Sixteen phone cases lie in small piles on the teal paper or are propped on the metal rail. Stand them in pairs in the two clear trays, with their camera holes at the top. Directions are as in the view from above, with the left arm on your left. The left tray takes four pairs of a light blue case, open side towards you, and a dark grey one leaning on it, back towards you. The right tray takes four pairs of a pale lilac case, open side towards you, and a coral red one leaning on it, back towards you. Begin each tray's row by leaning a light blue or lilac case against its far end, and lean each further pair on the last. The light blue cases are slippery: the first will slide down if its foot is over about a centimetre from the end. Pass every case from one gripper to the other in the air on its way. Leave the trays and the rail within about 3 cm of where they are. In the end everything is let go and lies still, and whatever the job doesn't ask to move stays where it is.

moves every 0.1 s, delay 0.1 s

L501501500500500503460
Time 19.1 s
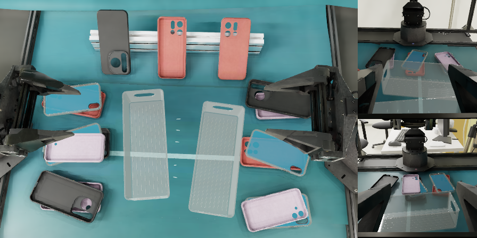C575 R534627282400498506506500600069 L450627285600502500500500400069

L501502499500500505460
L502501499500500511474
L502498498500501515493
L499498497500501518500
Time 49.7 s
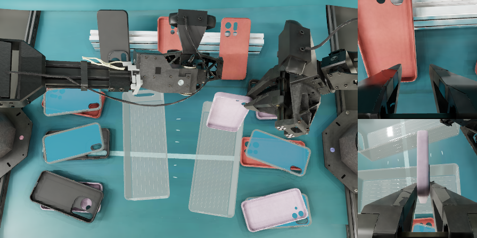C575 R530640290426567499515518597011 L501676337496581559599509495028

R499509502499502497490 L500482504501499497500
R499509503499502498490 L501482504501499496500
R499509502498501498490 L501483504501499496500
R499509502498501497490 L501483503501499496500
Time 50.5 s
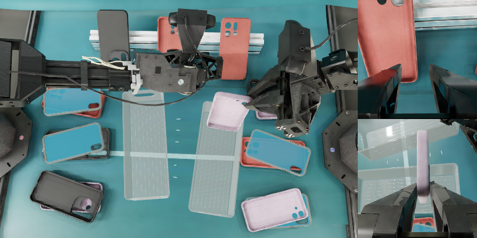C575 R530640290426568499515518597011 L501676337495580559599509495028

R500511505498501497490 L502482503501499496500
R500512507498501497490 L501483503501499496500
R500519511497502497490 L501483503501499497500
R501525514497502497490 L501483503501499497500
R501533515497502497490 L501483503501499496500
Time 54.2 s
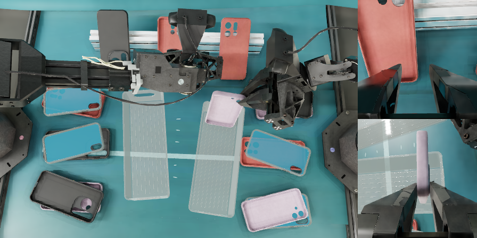C575 R530658297426568498515519597011 L501676337495581559599509495028

R502508501498501498490 L502483503501499496500
R502508500498501498490 L501483503501499496500
R502507500 L502483503501499496500
R502508501 L501483504501499497500
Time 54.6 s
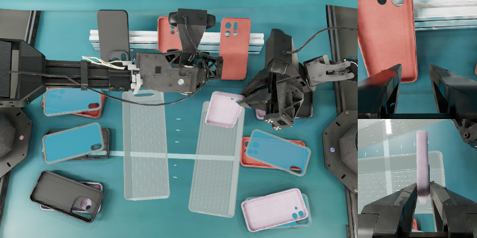C575 R530658297426568498515520597011 L501676337495581559599509495028

R502508501 L501483503501499497500
R502509503498501497490 L501483503501499496500
R503511506498501496490 L502483503501500496500
R503511508499502497490 L502483503501500496500
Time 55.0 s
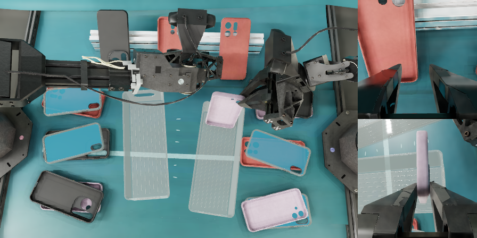C575 R530659297427568498516520597011 L501676337495581559599509495028

R503511508499502497490 L501483504501499497500
R503510508499502498490 L501483503501499497500
R503510509498501498490 L501483503501499497500
R503509508498501498490 L502483502501499496500
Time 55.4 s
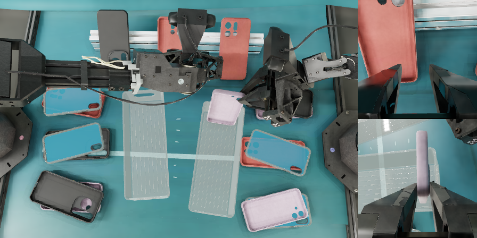C575 R531660300428569498516519597011 L501676337495581559599509495028

R503511506498501498490 L501483503501499496500
R501510503 L501483503501499497500
R502511502 L501483503501500497500
R502512501498502498490 L502483503501500496500
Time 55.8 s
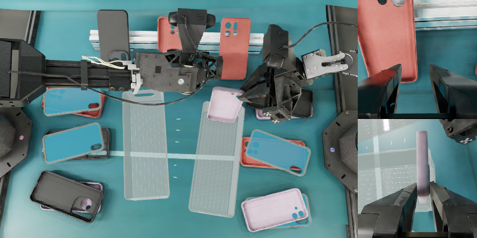C575 R531662301428569498516519597011 L501676337495581559599509495028

R503512501498502498490 L502483503501499496500
R502512500498501498490 L501483502501499497500
R502512500 L501483503501499497500
R502512500498501498490 L501484503501499497500
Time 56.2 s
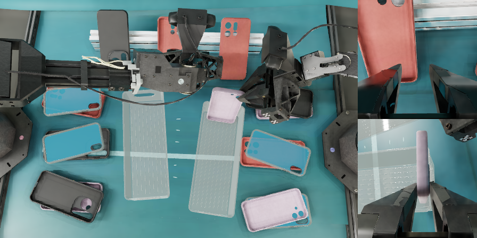C575 R531663302428569498516520597011 L501676337495581559599509495028

R503512500498501498490 L502483503502500496500
R503512500498501498490 L502484503501500496500
R503511500498502498490 L502483502501500496500
R503512501498502498490 L501484502501499497500
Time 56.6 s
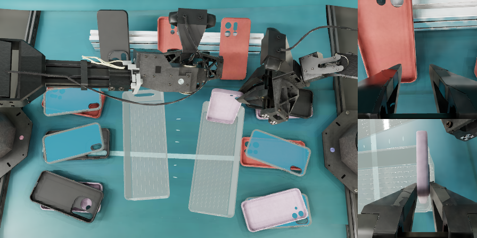C575 R530664302427569498516520597011 L502676337496581559599509495028

R500500500500500500490 L500483503501499497500
R500500500 L500484502501499497500
L501483502501499497500
L501483503501499497500
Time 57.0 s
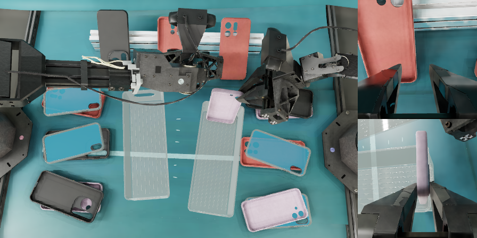C575 R530664302427568499516519597011 L501676337496581559599509495028

L501484502501499497500
L501484502501499496500
L501484503501499496500
L502486504502499496500
L501488506503499496500
L500491508504499496500
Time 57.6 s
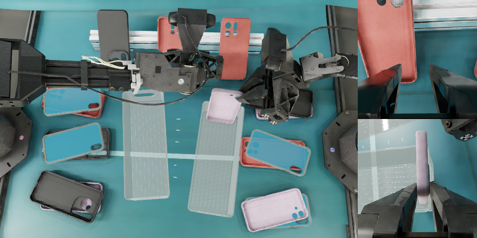C575 R530664302427568499516519597011 L502676338496580560600508496028

L499493509505498497500
L498494509505498497500
L498497509504498498500
L497499508504499498500
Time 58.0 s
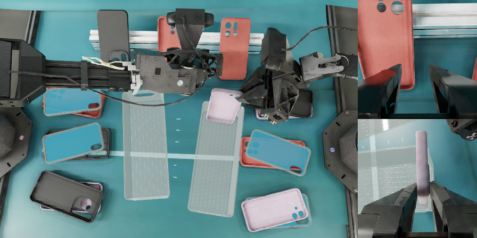C575 R530664302427569499516519597011 L502676339497578563600506497028

L497499509504499498500
L498498508503499499500
L498498508503498499500
L498499508504498498500
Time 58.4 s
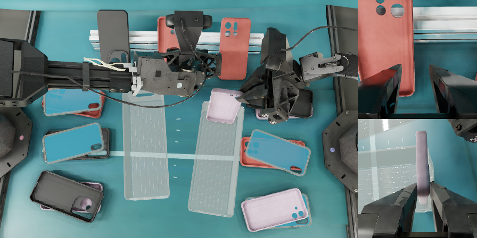C575 R530664302427569499516519597011 L502678341498576565600505498028

L498499509504498498500
L498498509504498498500
L497498507503499499500
L497498508
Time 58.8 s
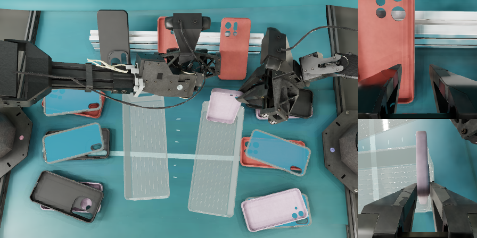C575 R530664302427569499516520597011 L501680343498574567600504500028

L498498508
L498498508
L498498509
L498499508
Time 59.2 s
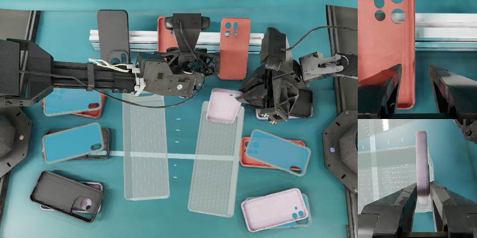C575 R530664302427569498516520597011 L501682344498573568600504499028

L498497507
L498496506
L499495507
L498497506
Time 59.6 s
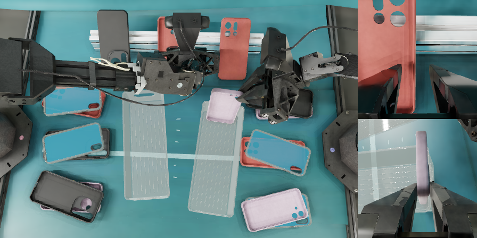C575 R530664302427569498516520597011 L501683346498573568600504499028

L498497506
L498496506
L498496506
L498496506
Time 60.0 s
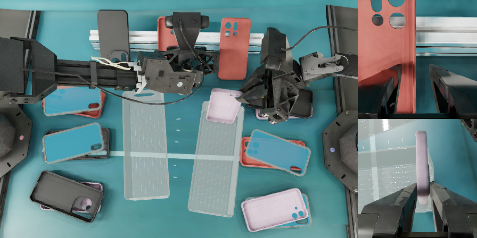C575 R530664302427569499516520597011 L501684347498573568600504499028

L499495507
L499496506
L500500500500500500500
L500500500
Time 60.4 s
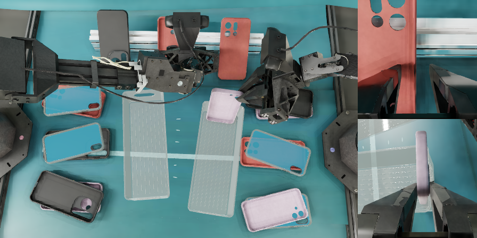C575 R530664302427569499516520597011 L501685347497573568600504499028

L500499500
L499497500
L500496499
L500496499
L500494499
L500493499
L500494499
L500493499
L501492499
L501491499
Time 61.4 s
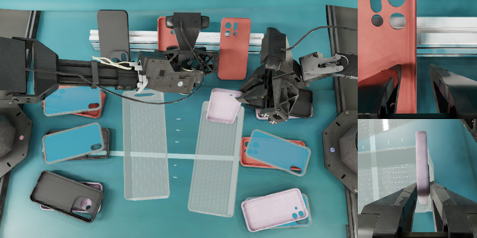C575 R530664302427569499516520597011 L501685347497574568600505499028

L502490499
L502490500
L503490500
L503490500
R500500500500500500514 L503490500501500498471
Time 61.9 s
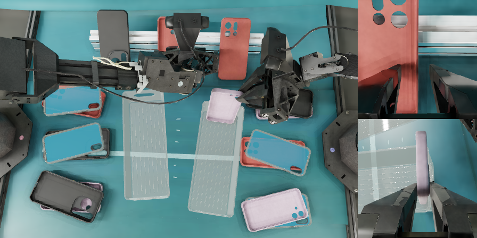C575 R530664302427569499516520597011 L501686347496574567600505500028

R500501500500500500506 L503489500501500498471
R500500500 L503489500501500498485
L502490500
R501497501 L502490500
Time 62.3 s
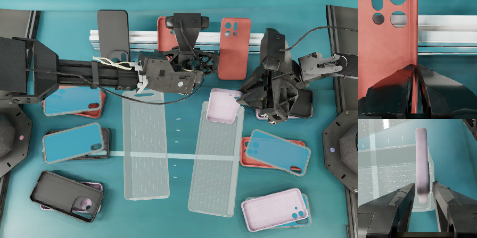C575 R530665302428569498516520597017 L501686347496574567600505500002

R502496500 L503489500
R506493500 L503489500
R508489501 L502490500
R513485501 L503486500
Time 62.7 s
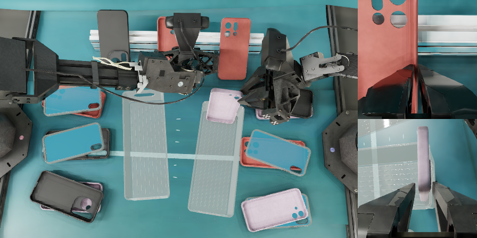C575 R532664301428569498516520597017 L501686347496574567600505500002

R516483501 L502483500
R516479497503498501500 L502470499
R515476493506496501500 L503457499501501498498
R506477484511491501500 L504446492502506497498
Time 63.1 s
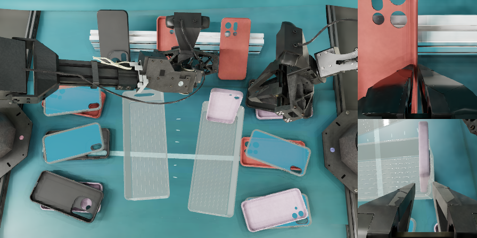C575 R537659301428569498515518597017 L500684347494574567600508499002

R496478478514487501500 L504440485504510496498
R489480473516484502517 L502448474505515497498
R485478473518484503517 L499457466506520500498
R484479473518484503510 L499463462506522500498
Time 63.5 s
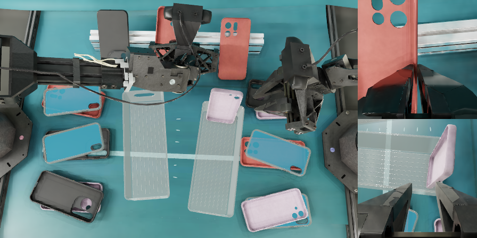C575 R538655294429571498500503600028 L500672342502572569599509487002

R483478473518484503500 L497465463506522500498
R484477474518484503500 L497467464507523500498
R484477474518484503500 L497468464507523500498
R483478473517484503500 L497470464506522501498
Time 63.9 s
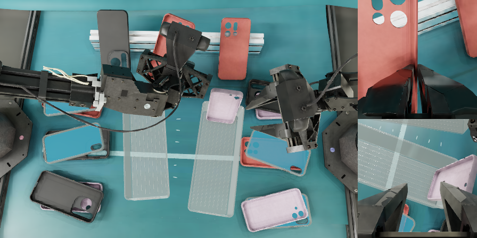C575 R535651286430571499480482596034 L499665329519568571591514462002

R483479472517484502500 L496471463506522501498
R483479472517484502500 L496473464506522500498
R484479472517484502500 L495474464506522500498
R484478471516484503500 L496474464506522500498
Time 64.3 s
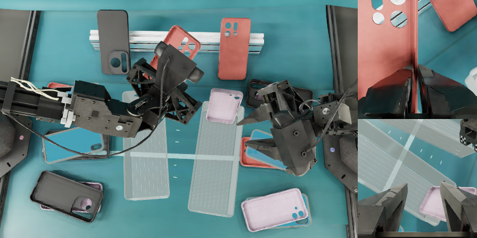C575 R531647278431572500462463585034 L497660316535565567577521440002

R484478471516484503500 L496476463506522501498
R485479471516484502500 L496477463506522501498
R485478470515484503500 L495478463506523501498
R485478470516483502500 L495480462506523501498
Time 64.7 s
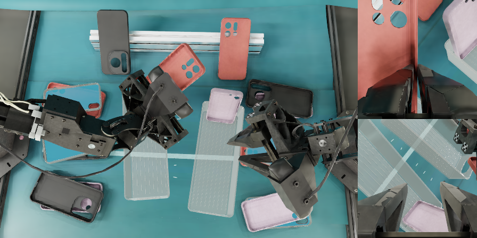C575 R527643270431572501446448566034 L495656303549563560557529423002

R485477469516483503500 L495481463505522501498
R485478470516484503500 L495483463505522501498
R485478469515484503500 L494483463505522500498
R486478470515484502500 L494484462504522500498
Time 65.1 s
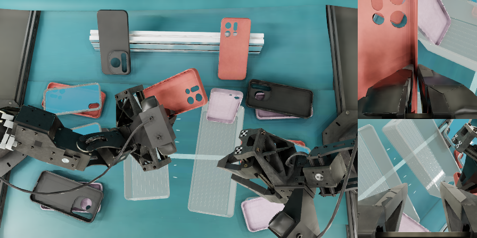C575 R522639263431572502435437542034 L493653291562562549533536413002

R486477470515484502500 L494485462504522501498
R486477471515484502500 L494486462504521501498
R487478471514485502500 L494488462504521502498
R490481477510488503500 L493488462504521501498
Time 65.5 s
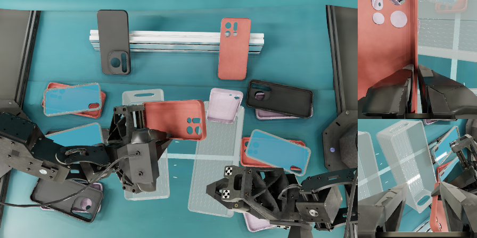C575 R517634255431573502428432515034 L491651278570562535507543410002

R493484483506491503500 L493488462504522501498
R496486490502495503500 L493488462503522501498
R498488494500498503500 L493490462503521502498
R499489496499499503500 L493491463503520502498
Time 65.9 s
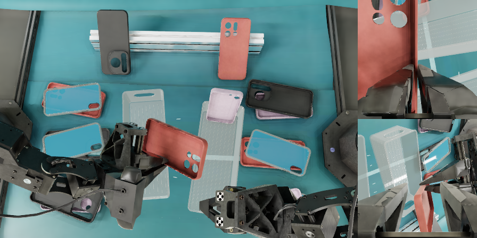C575 R515631251431572502428431503034 L489650266575563520481549415002

R499489496499499503500 L495491466502518501498
R500490496 L496488473500514499498
R499490497 L497487477500511499498
R500490496498499502500 L498486480499510498498
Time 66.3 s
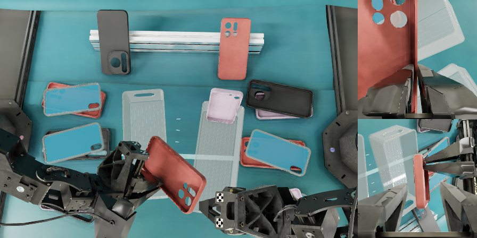C575 R515631251431572503428431502034 L486652257574567508462552424002

R500490497498499502500 L499486481499509498498
R499490497 L500487484499507498498
R499490497499500503500 L500486485499506498498
R499489497499500503500 L500487487498505498498
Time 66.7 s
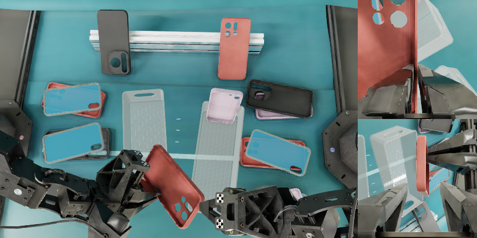C575 R515631251431573502427431502034 L485652252574568502453553429002

R499490497498500503500 L500488487498505498498
R499490496498499503500 L501488487498505498498
R499490497498499503500 L500488486499505498498
R499490497498499503500 L501489489498503497498
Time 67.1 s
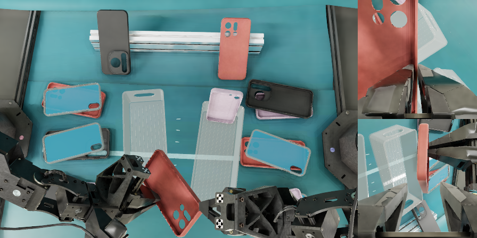C575 R515631251431572503428431502034 L484652250573568498449553432002

R500490497498500503500 L501489491498502497498
R500490497498499503500 L502490494498501498498
R500490498498500502500 L501490494
R500490497498500503500 L501490496
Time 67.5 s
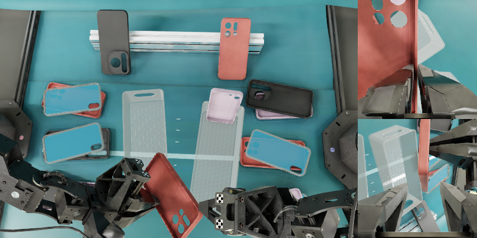C575 R515631251431572503428431502034 L484651249573568497448553433002

R500490497498499503500 L501490495498501498498
R499490497498499503500 L501491495
R499491497498499502500 L502490495498501497498
R500490497498499503500 L502490496498500497498
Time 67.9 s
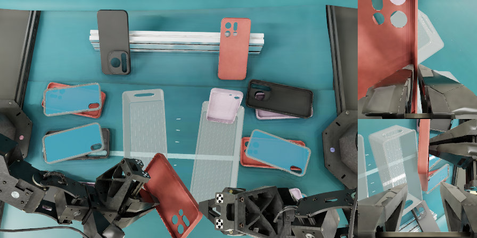C575 R515631251431572503428431502034 L484651249573568496448552433002

R499490498498500503500 L501490496
R500490498498500503500 L501491496
R500491498 L501492496
R500490498498500502500 L500491495
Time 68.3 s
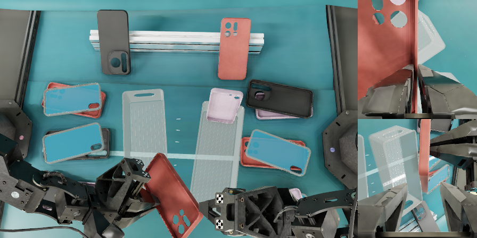C575 R515631251431572503428431502034 L484651249574568497448553433002

R500490498498500502500 L500491495
R500491498498500502500 L500491495
R499489498498499503500 L501492495
R499490497498499503500 L501492495
R499491498498499503500 L501491496
R499489498498500503500 L501491497
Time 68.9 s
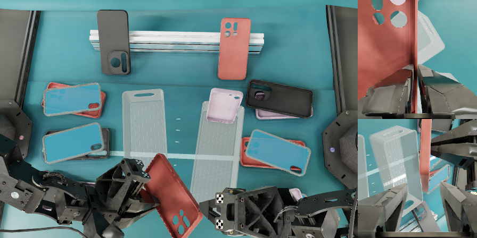C575 R515631251431572502428431502034 L484651248574568496448553433002

R499490498499500503500 L501491496
R500490499 L501491496
R500491498498500502500 L501493497
R500490497498500502500 L500491496
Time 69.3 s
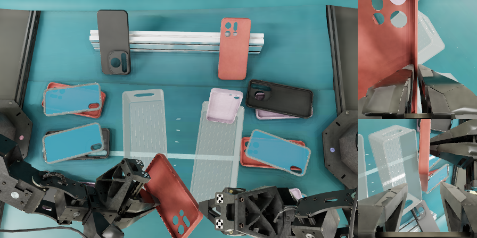C575 R515631251431572503428431501034 L484651248574568496448553433002

R500491497498499502500 L501492497
R499490497498499503500 L501491497
R499490497498499503500 L501492497
R499490498498500503500 L501492496
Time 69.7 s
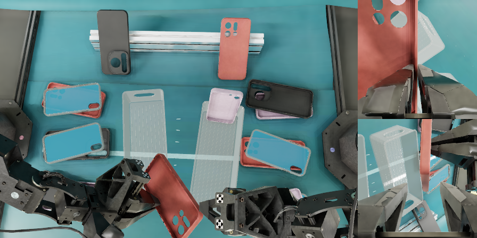C575 R515631251431573503427431502034 L484651248574568496448553433002

R499490498498499503500 L501492497
R496494498498499505500 L500492496
R493499498498499507500 L501492497
R491503499498499506500 L501491497
R491504499498499504500 L501491497
R492503501499500503500 L501492497
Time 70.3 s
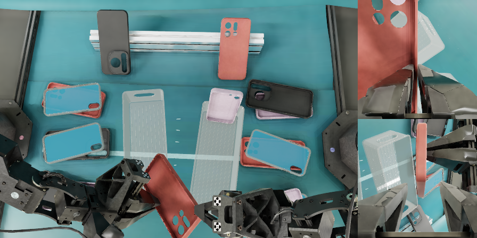C575 R512632250428569500431428501034 L484651248574568496448553433002

R493503502 L500493497
R495502501 L501493497
R495501501 L501493498
R494501501 L501493499
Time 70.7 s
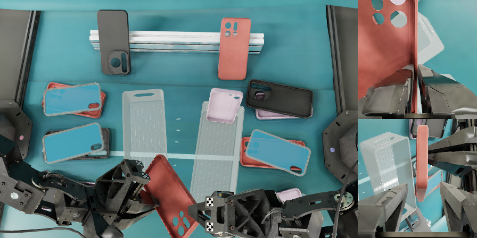C575 R510635250427568501432427501034 L484651248574567496448553433002

R495501501 L500493499
R497499501 L500493498
R498497501 L501493499
R499497502498500502466 L500494498
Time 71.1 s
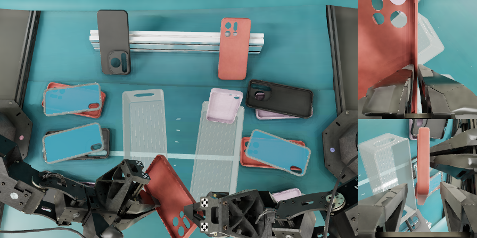C575 R509636250427568501432427501034 L484650248574567496448553433002

R500496501498501502466 L500494499
R500495501498501502481 L500495499
R500494501499500502490 L500494499
R500494502499500502490 L500494499
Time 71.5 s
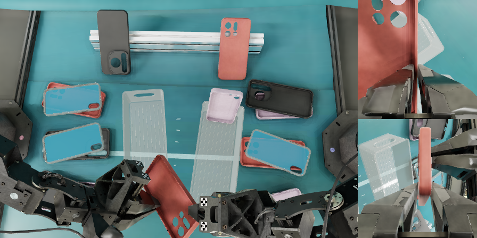C575 R508637250427568500432427501011 L484650248574567496448553432002

R500494501499500502490 L500495500
R500494501 L500494500
R500494502 L500494499
R501494501 L500494499
R500494501 L500494499
R500494501 L500494499
R500494501 L500494500
R500494501 L500494499
R500495501 L500494499
R500494501 L501494500
R500495501 L500494499
R500495502 L500494499
R500494501 L500495499
R500495501 L501494500
R500494501 L500495500
R501494501 L500494499
R500495501 L501494500
R500495501 L501494500
R501494501 L500494499
R500494501 L501494500
R500495502 L501495500
R500494501 L501494500
R500495502 L500495500
R500495501 L500494499
R500495501 L500496500
R500494502 L500495500
R501495501 L501495500500500499527
R500495501 L501495500500500499527
R500495502 L500497500500500500519
R500495501 L500497500
R500494502
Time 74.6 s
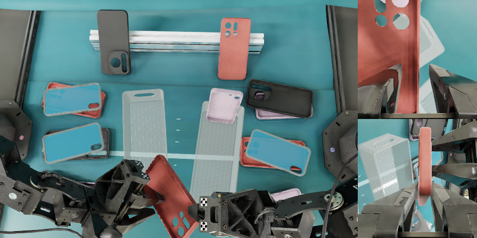C575 R508637250427568500432427501011 L485649248574567496449553432028

R500494501 L500498500
R500494501
R501494501
R501495501
R500494501 L496495501
R500494501 L492491501
R500494501 L483487503
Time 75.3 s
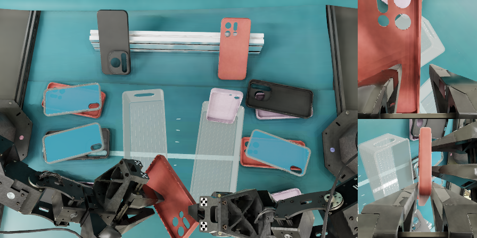C575 R508637250427568500432427501011 L484648248574567496449553432028

R500494501 L476485505500499501500
R502495504496503501490 L471494516499496505500
R503494506494504502490 L469505526498492509500
R503494506495504502490 L479509522498494508500
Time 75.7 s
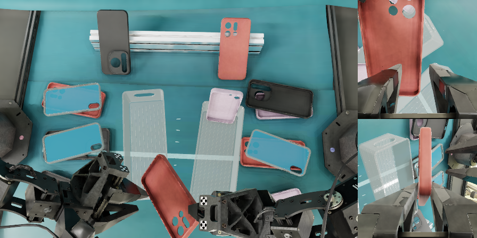C575 R508637250427568501432427503011 L476642250574567496450551430028

R504493508493506502490 L483516527498492509500
R506495512490508501490 L482522533498490510500
R507494514489509502490 L481524536498489511500
R507494515488510502490 L480524537497488512500
